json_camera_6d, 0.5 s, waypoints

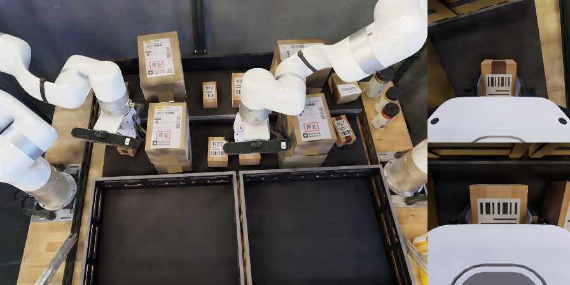R 109 22 1001, 2 58 81, -100 5 -1, 60. L -269 -1 1021, -2 58 81, -98 -17 10, 48. Camera 988, -2 -43 -90
{"right": {"position": [0.109, 0.022, 1.001], "rotation": [0.041, 0.811, -0.584, -0.999, 0.046, -0.007], "gripper": 0.060}, "left": {"position": [-0.269, -0.001, 1.021], "rotation": [-0.199, 0.796, -0.571, -0.980, -0.174, 0.099], "gripper": 0.048}}

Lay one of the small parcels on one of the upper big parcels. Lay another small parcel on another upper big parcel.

{"right": {"position": [0.108, -0.049, 0.861], "rotation": [0.039, 0.811, -0.583, -0.999, 0.031, -0.024], "gripper": 0.054}, "left": {"position": [-0.263, -0.065, 0.883], "rotation": [-0.200, 0.796, -0.572, -0.980, -0.166, 0.112], "gripper": 0.042}}
